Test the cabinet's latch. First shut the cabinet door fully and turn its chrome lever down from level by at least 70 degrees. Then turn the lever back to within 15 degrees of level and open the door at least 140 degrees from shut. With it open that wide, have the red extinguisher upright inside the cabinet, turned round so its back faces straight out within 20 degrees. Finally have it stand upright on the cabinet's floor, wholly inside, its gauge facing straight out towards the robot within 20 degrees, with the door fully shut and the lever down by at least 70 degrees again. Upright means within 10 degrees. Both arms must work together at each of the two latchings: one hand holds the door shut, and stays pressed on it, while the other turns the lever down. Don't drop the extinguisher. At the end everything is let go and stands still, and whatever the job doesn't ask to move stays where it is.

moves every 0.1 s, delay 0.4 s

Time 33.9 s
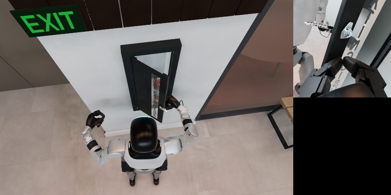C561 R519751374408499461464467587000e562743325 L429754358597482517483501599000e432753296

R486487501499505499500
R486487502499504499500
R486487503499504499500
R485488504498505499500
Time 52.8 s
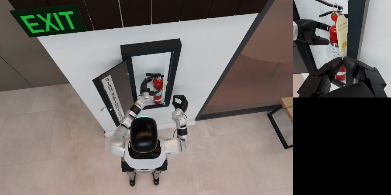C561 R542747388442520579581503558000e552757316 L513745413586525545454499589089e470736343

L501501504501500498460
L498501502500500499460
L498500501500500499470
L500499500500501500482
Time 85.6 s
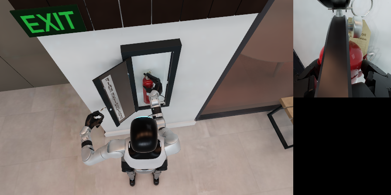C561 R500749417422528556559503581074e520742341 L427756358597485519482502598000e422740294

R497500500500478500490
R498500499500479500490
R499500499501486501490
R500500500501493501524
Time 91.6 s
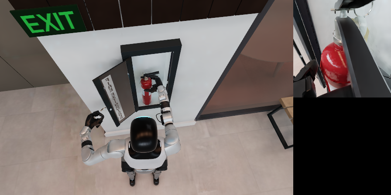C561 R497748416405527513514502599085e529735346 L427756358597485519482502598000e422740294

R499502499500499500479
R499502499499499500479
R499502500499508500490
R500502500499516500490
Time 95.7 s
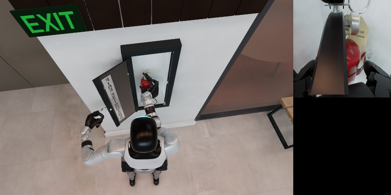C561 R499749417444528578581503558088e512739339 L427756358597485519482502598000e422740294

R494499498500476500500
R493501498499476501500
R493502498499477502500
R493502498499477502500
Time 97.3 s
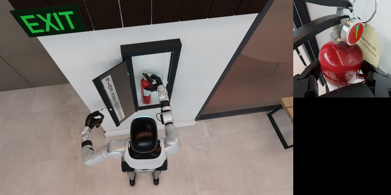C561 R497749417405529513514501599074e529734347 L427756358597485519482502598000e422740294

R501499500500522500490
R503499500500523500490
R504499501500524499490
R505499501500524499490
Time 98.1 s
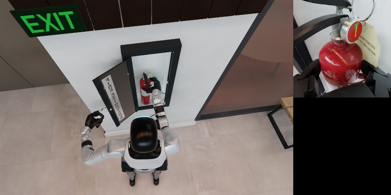C561 R495749416418527551554504584074e520741341 L427756358597485519482502598000e422740294

R508499502500524498490
R507500501500524497490
R506500501501524498490
R505500500501524498490
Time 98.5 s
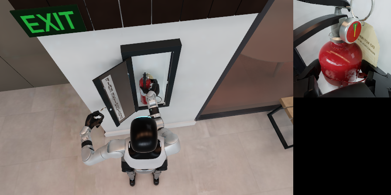C561 R496749417435528571575505566074e513740339 L427756358597485519482502598000e422740294

R505500500501524497490
R505500500500516497524
R505500499501508498524
R506500500501504498517
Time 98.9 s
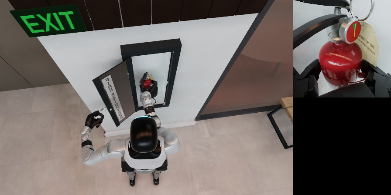C561 R497749417454528584588505547074e509735340 L427756358597485519482502598000e422740294

R504498500501502499512
R501499500500501498509
R501498500501500498507
R501499500500500498506
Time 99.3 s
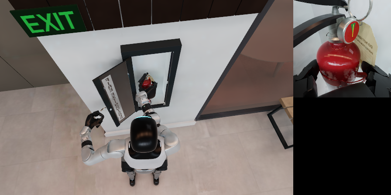C561 R497749417466528590594504535084e508730342 L427756358597485519482502598000e422740294

R501498500501500499505
R500500500500500499505
hold
hold
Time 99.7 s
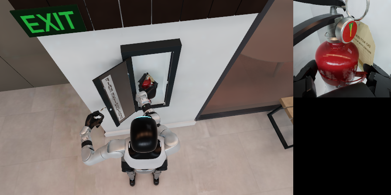C561 R498749417467529590594503534088e508730342 L427756358597485519482502598000e422740294

hold
hold
R501499496500497500500
R502499491500494500500
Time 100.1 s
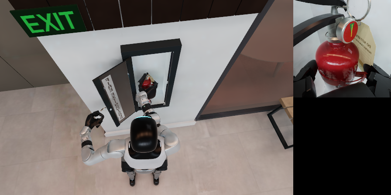C561 R498749417467529590594502534088e508731341 L427756358597485519482502598000e422740294

R502496493501495500500
R501492498502497499500
R498496500
R498500499
R498501499
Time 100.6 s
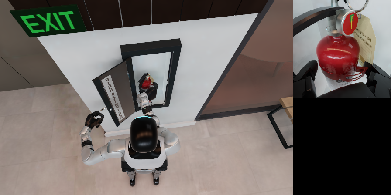C561 R499749415463529588593503538088e507735339 L427756358597485519482502598000e422740294

R498502499
R498502499
R499502499
hold
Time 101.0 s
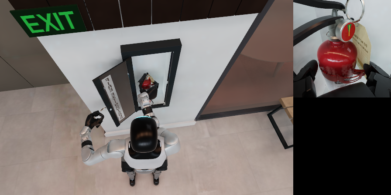C561 R499748415462528588592502539088e507736338 L427756358597485519482502598000e422740294

hold
hold
hold
R499500501500492501500
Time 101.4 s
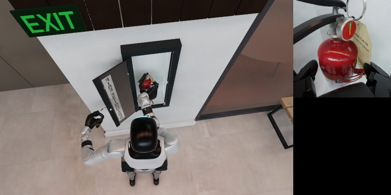C561 R499749415462529588592502539088e507737338 L427756358597485519482502598000e422740294

R499500502500484501500
R499498502500479500500
R498495503501477500500
R497496502501476500500
R496497502501476500500
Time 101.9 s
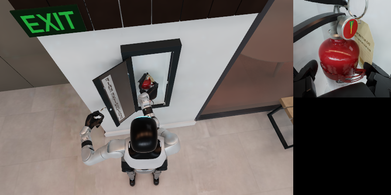C561 R498750415451529582587504550088e509739338 L427756358597485519482502598000e422740294

R495497502501476500500
R494498502501476501500
R494499501500476501500
R493500500500476502500
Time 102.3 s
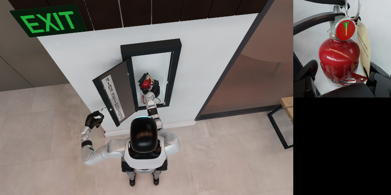C561 R498749416433528568572503569088e514742339 L427756358597485519482502598000e422740294

R494499500500476502500
R493496501501476502500
R494495502501477502500
R494496502500477503500
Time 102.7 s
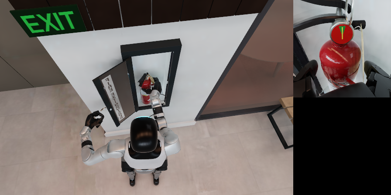C561 R497750416417530547549502587088e522742341 L427756358597485519482502598000e422740294

R497497501500485503460
R499498501500493503460
R501496501501499503470
R500496501500500503479
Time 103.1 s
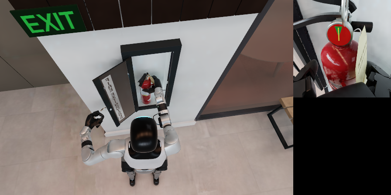C561 R495749416406530518520502598085e527738345 L427756358597485519482502598000e422740294

R500495501501500503479
R500496500501500503479
R501496501500507503490
R502496502500515502490
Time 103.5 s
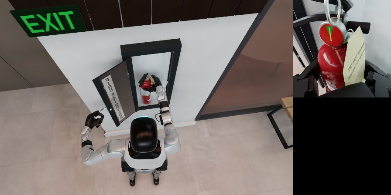C561 R496750417406530516517502599074e528736346 L427756358597485519482502598000e422740294

R503496503500520501490
R504496503501522500490
R504496503501521500490
R506496504501521499490
R507496504501516499490
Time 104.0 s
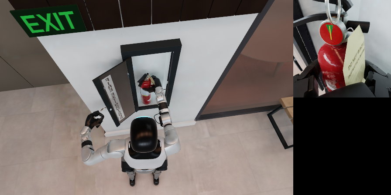C561 R495750417409528530533504594074e525738344 L427756358597485519482502598000e422740294

R509496504501516498490
R509497504501517498490
R508497503501515498490
R508497503501516498490
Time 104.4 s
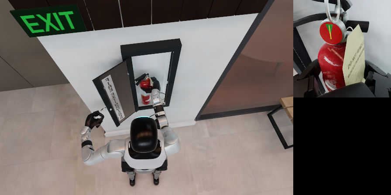C561 R495750417416527546549505587074e521741342 L427756358597485519482502598000e422740294

R508497503501518498490
R507497503501515498490
R507497503501516498490
R506497504501518498490
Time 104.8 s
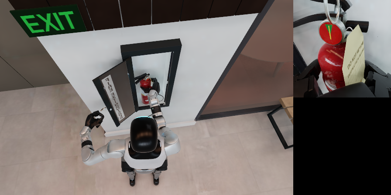C561 R496750418426527562565505576074e516740341 L427756358597485519482502598000e422740294

R506497503501515498490
R506497503501516498490
R506497503501518498490
R506498503501515498490
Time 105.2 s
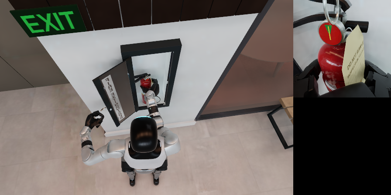C561 R497750419439528574578505563074e513738341 L427756358597485519482502598000e422740294

R505497502502509498523
R506497501502504498523
R506497501501502498517
R503498501501501498512
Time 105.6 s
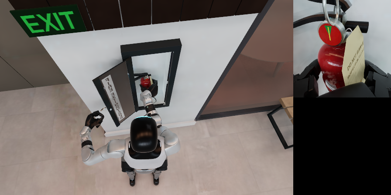C561 R497750419451529582587505550074e511734342 L427756358597485519482502598000e422740294

R502499500500501498509
R501499500500501498507
R501498500501500498506
R500498500501500499505
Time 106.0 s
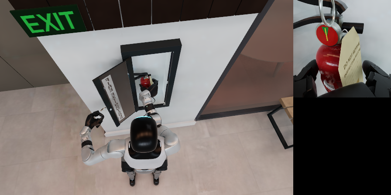C561 R498749420453528584588505547086e511733342 L427756358597485519482502598000e422740294

R500499500501500499505
hold
hold
hold
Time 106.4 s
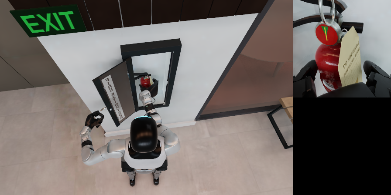C561 R498749420454528584588503547088e511734342 L427756358597485519482502598000e422740294

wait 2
R502501497500494501500 L504498505501499499500
R503501494500489501500 L507497510
R504497493502487501500 L509496513
R503492493503485500500 L510498513
R503492492503485501500 L511499512499500499500
R504493492503485501500 L512499511
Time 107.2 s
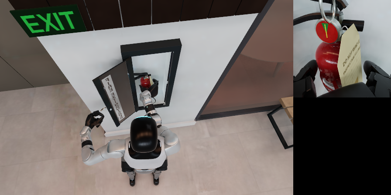C561 R499751418449529581585504552088e511736341 L428755359597484519481501598000e422741295

R503493490503487501500 L513500510
R505494488502488501500 L515500509500501499500
R505494487502489501500 L515500508
R506493486502490501500 L516500503
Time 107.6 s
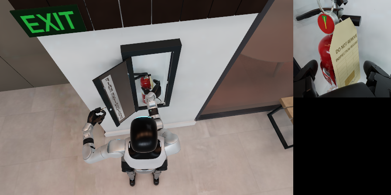C561 R501750415434526571574504567088e515744337 L432754364597483520480501598000e422741297

R506493485502491501500 L517500498500502500500
R506494486502493502500 L517500496
R505495486503494501489 L516501493500502500500
R505495486503495501489 L516500490500503500500
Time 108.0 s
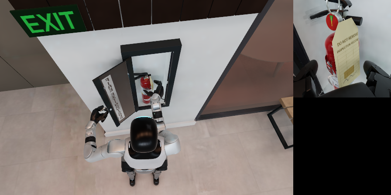C561 R503749411426524563566503575088e519748335 L436754367597483519480501598000e422742298

R506495486503496500493 L515500489500503500500
R507495486504497499484 L515499490501503500500
R507495485504499498486 L515499490
R507495485505499498490 L515499490501503500500
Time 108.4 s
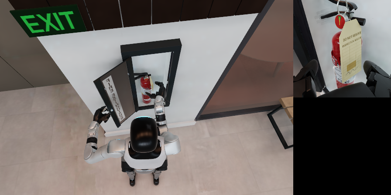C561 R506748407422523559560500580085e523752332 L441754365597483518482502598000e423742296

R507495486505500497485 L516499490
R509496486505501496487 L516499490
R508496486505502496491 L517499490500502500500
R509497485506502496485 L517499492500503500500
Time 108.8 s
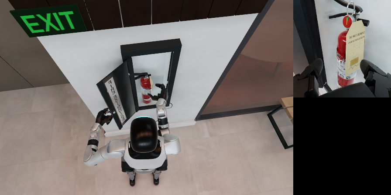C561 R508747402421522557558495581071e526755329 L445754361597483515485501599000e423742293

R510496486506502496487 L518499493501503499500
R510495486507502496491 L517500493
R511494488509502494495 L518501493500502500500
R512495489510502492500 L519500493
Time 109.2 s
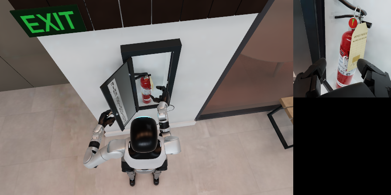C561 R511746397423522559558488580057e529758324 L450754359598483514486501599000e423742290

R513495491510502492500 L519500494500503500500
R512495494511501491500 L519500495
R513495497511501491500 L519500497
R513496499511501490500 L520500497
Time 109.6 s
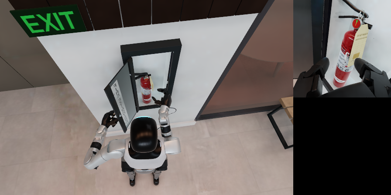C561 R514745392425522562558476578048e532760319 L456754357598483512488501599000e424742289

R514498499511501490500 L520499498500502500500
R515499499511501490500 L520498498
R515498499511501490500 L520498498500503499500
R515497500511502490500 L520497499
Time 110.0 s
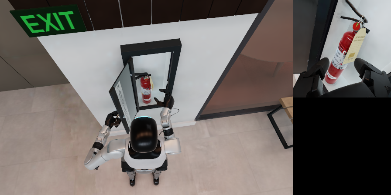C561 R517743391427521565554460574048e536761315 L461754357598483511489501599000e425743289

R516497500511502490500 L519496500
R517498500510502490500 L519496500
R518498499511502490500 L519496500499502500500
R518498499511502490500 L519495501
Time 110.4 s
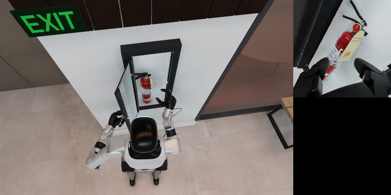C561 R520743391429521567547443568048e541761313 L467753357598483509491500600000e426745290

R517498499511502490500 L519495501500503500500
R518498499511502490500 L519495502
R519498499511503490500 L519495502
R519498499511503490500 L518495502499502500500
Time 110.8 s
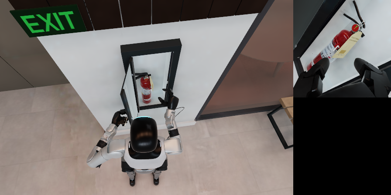C561 R523742391431520570539429559048e545760312 L472751358598483509491501600000e426747293

R519497501511503490500 L518495502499503501500
R520496503511503490500 L518495503499503502500
R521495504511503490500 L518495503
R522495506510503491500 L518494502499502501500
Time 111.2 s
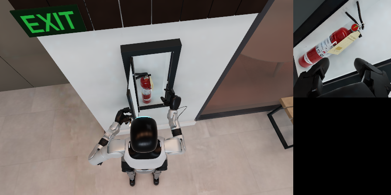C561 R526742391433519572530418549048e549759312 L478750360598484507493501600000e427748296

R522495508509503491500 L519494501500502501500
R522495509509503492500 L519493500500503502500
R522495509509504492500 L519493500500503502500
R523495509509504492500 L518493501499503502500
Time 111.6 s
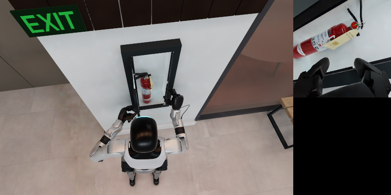C561 R530741392436518574519409538048e552757315 L483748363599487506494501600000e428749301

R523495509509504492500 L518493501499503501500
R522496508509503492500 L518493502499502501500
R522496508509503492500 L518493502499502502500
R522496508508503492500 L518493502499503502500
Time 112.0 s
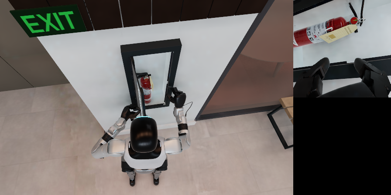C561 R534740396438516577509404527048e555753320 L488746364599491504496500600000e430750306

R518497505505503495500 L517494503499503502500
R513498502503503499500 L517494504499503502500
R510497500502503501500 L516495504499502502500
R510494500502503502500 L516495505499502503500
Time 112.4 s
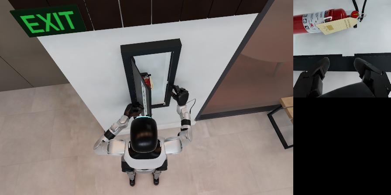C561 R539740399440515579498401517048e556749325 L493743366600494503497500600000e432751312

R509494500502503502500 L516495506500502503500
R510493500502503502500 L515495506500503504500
R509494500502503502500 L514495508500502504500
R506496500 L514496509499501504500
